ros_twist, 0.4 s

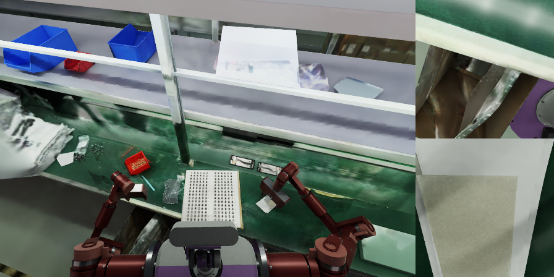R 388 -357 19, 1 1 -100, 80 59 1, 92. L 390 407 79, 5 -2 -100, 0 -100 2, 92. Camera -78 -19 1217, 62 1 -79, -1 -100 -2

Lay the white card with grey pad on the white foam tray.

right_twist: {linear: {x: 0.001, y: 0.000, z: -0.010}, angular: {x: 0.00, y: 0.00, z: 0.00}}
right_gripper: {position: 0.091}
left_twist: {linear: {x: 0.000, y: 0.000, z: 0.000}, angular: {x: 0.00, y: 0.00, z: 0.00}}
left_gripper: {position: 0.092}
